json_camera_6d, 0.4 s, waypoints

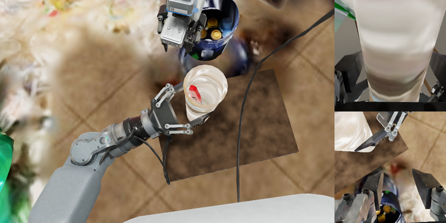R 19 -130 892, -9 48 87, -96 -26 4, 40. L 81 -32 912, 87 -43 -25, -38 -90 21, 75. Camera 1202, 0 -23 -97
{"right": {"position": [0.019, -0.130, 0.892], "rotation": [-0.248, 0.835, -0.491, -0.964, -0.262, 0.042], "gripper": 0.040}, "left": {"position": [0.081, -0.032, 0.912], "rotation": [0.316, 0.089, 0.944, -0.385, -0.898, 0.213], "gripper": 0.075}}

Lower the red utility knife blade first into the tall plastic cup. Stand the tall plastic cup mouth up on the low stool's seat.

{"right": {"position": [0.019, -0.130, 0.893], "rotation": [-0.248, 0.835, -0.491, -0.964, -0.262, 0.041], "gripper": 0.040}, "left": {"position": [0.080, -0.031, 0.913], "rotation": [0.317, 0.087, 0.945, -0.385, -0.898, 0.212], "gripper": 0.034}}
